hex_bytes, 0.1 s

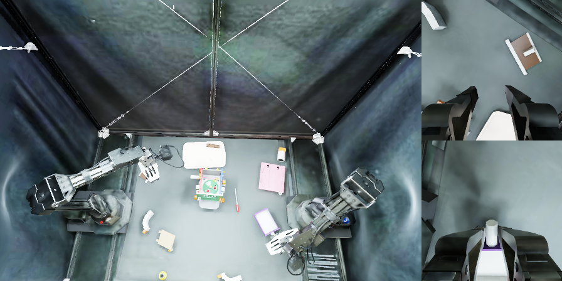R 310 1189 105, -6 98 17, -91 2 -42, 15. L -246 1074 364, 3 100 1, -49 1 87, 33. Camera 1254, 2 90 44, 100 -2 0

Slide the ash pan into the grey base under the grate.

77C8F87E981F81787FFFF7FD8068007F27F87FB787
